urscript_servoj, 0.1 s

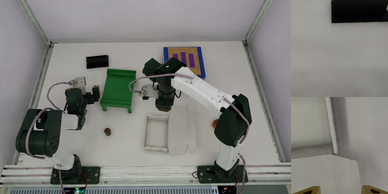R joints 44 106 99 -82 2 -33, 253 -69 157, 4 -1 -100, 97 -22 4, 29. L joints -3 91 22 44 -7 -4, 388 303 68, 91 6 -41, 8 -100 2, 93. Camera -168 6 954, 50 0 -87, -1 -100 -1
servoj([0.7667, 1.8429, 1.7327, -1.4386, 0.0327, -0.5752]) # right
rq_move(174) # right
servoj([-0.0579, 1.5888, 0.3885, 0.7704, -0.1161, -0.0701]) # left
rq_move(0) # left

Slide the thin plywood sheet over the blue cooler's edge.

servoj([0.8031, 1.9062, 1.6842, -1.3425, 0.0000, -0.6642]) # right
rq_move(178) # right
